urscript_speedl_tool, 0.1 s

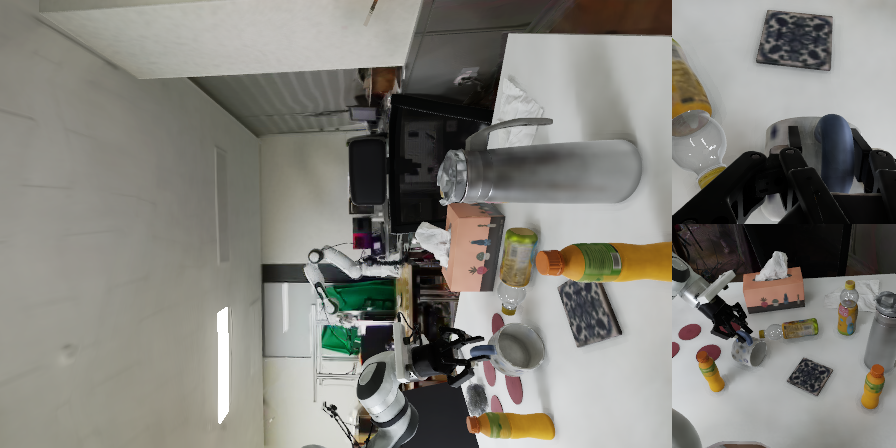R 800 265 85, -66 70 -28, -37 1 93, 34. Camera 386, 97 -7 -25, 7 100 0

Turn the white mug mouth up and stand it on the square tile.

speedl(in_tool([-0.001, 0.000, -0.014, -0.01, -0.74, 0.01]), a=5)
rq_move(153)
